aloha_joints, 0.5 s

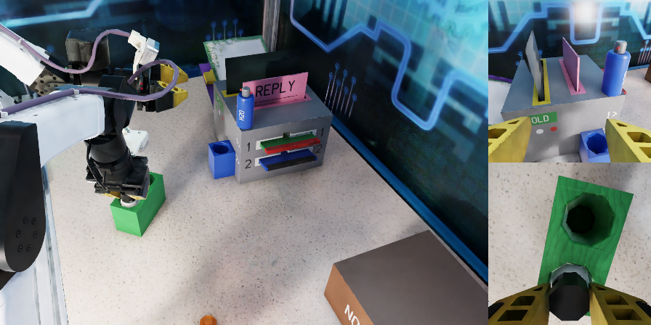R joints 61 107 83 -53 0 0, 194 50 91, 11 22 -97, 88 -47 -1, 26. L joints -15 67 21 41 2 0, 355 200 201, 95 -31 -9, -31 -95 0, 56. Camera 160 -514 658, 32 67 -67, 91 -41 3
[-0.268, 1.163, 0.361, 0.711, 0.041, -0.001, 0.61, 1.063, 1.865, 1.457, -0.920, 0.000, 0.000, 0.28]

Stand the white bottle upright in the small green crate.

[-0.268, 1.163, 0.361, 0.711, 0.041, -0.001, 0.62, 1.065, 1.868, 1.456, -0.926, 0.005, 0.010, 0.48]
